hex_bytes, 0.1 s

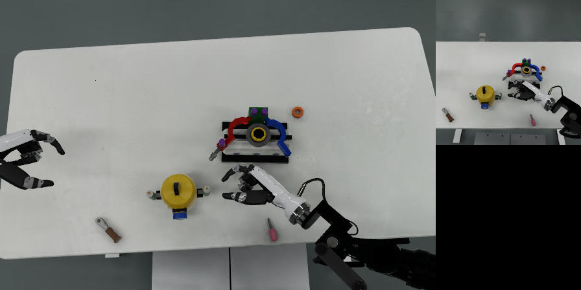R 13 840 167, -100 -10 -1, -3 26 97, 29, tips -42 125 188, -45 174 205, -49 122 152, -69 128 142, -89 134 133. L -321 740 189, 83 51 -22, 14 20 97, 60, tips 37 84 198, 40 174 210, 44 111 155, 65 115 148, 87 119 142. Camera 959, 0 95 30, 100 0 0

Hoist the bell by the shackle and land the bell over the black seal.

7FE8057E57B9826862A0980080080080080080080080080080080080080080080080080080080080080062A800800800800800800800800800800800800800800800
